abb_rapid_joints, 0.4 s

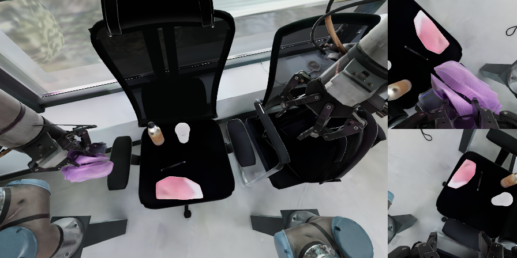R joints 102 -112 87 -66 -79 69, 258 -259 643, -2 17 -98, 83 56 8, 61. L joints 23 -118 109 -80 -90 -116, 232 291 515, 0 0 -100, -77 64 0, 36. Camera 88 -30 950, 47 -2 -88, -3 -100 0
T_ROB_R: MoveAbsJ [102.3,-111.7,86.8,-66.2,-79.5,68.9], vmax, fine, tool0;
T_ROB_R: g_MoveTo 61.1;
T_ROB_L: MoveAbsJ [23.1,-118.5,109.0,-80.4,-90.4,-116.4], vmax, fine, tool0;
T_ROB_L: g_MoveTo 35.8;

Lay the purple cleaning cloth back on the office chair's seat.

T_ROB_R: g_MoveTo 61.0;
T_ROB_L: MoveAbsJ [22.1,-102.3,102.7,-90.3,-90.4,-117.4], vmax, fine, tool0;
T_ROB_L: g_MoveTo 0.3;
